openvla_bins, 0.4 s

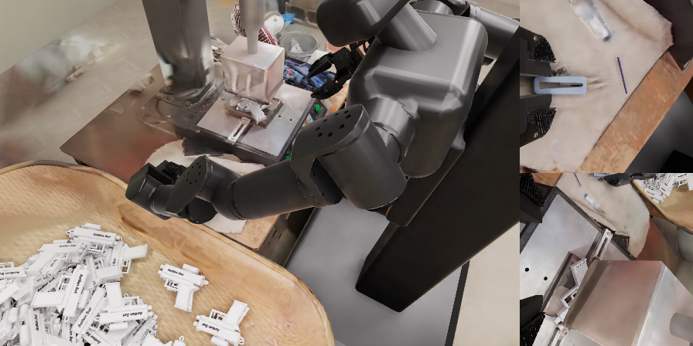R 155 -276 1086, -76 39 53, -5 -84 54, 77. L -138 98 1109, 55 36 76, 30 76 -57, 20. Camera 975, 0 -59 -81

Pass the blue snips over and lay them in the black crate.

104 175 121 135 109 70 200 142 107 106 129 117 114 0
